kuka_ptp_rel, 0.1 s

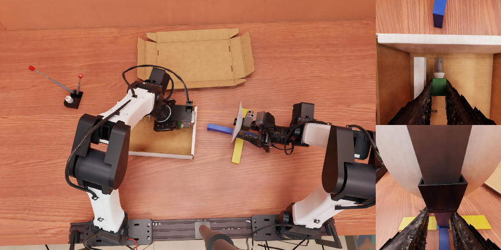R joints -12 106 40 -16 -71 -78, 293 -150 63, 25 91 -34, 96 -29 -5, 33. L joints -18 117 74 -43 22 77, 338 72 26, -6 -38 -92, -99 10 3, 19. Camera 38 30 885, 33 0 -95, -3 -100 -1

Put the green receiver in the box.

R: PTP_REL {A1 -0.85, A2 0.90, A3 1.03, A4 -3.12, A5 -0.53, A6 -2.99}
R: GRIP(39.6)
L: PTP_REL {A1 -0.19, A2 0.08, A3 0.02, A4 0.17, A5 -0.02, A6 -0.23}
L: GRIP(0.0)
